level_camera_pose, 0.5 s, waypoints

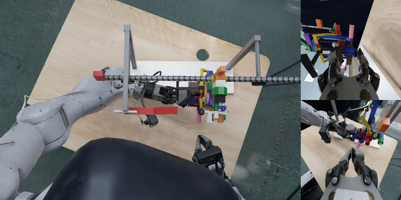R 151 921 29, -31 32 90, 95 -1 33, 0. L 119 978 154, 96 2 -27, -5 99 -10, 43. Camera 1092, 0 99 16, 100 0 0
R538730257469532590595499533000 L530744289596502473495599490043

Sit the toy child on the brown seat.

R538730257469532590594500533000 L531745289597500474498599489000
